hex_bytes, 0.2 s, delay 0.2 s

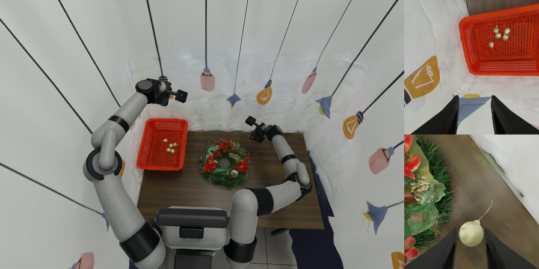R 277 1108 641, -33 90 28, 64 -1 77, 29. L -173 784 635, 2 97 26, -22 26 -94, 33. Camera 1244, -1 86 51, 100 1 0

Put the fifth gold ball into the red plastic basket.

88875F83D8137EF7BCEA98008008008008008009FE
